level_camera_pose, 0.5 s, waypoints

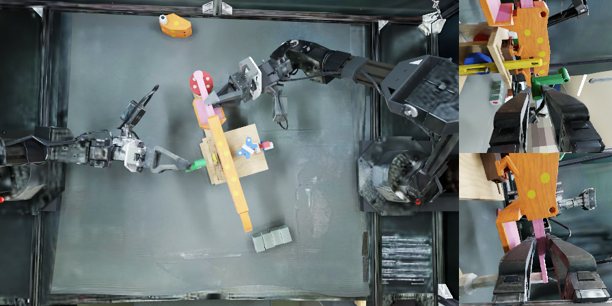R -1 680 143, -84 -3 -54, -6 -99 14, 13. L -48 676 11, 99 -2 -10, -3 -100 -1, 12. Camera 846, 6 100 5, 100 -6 0
R500670286416497446494401514013 L488669253599498490497400499012

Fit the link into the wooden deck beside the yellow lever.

R500670286416497446494401514000 L489669254600496491496400499000
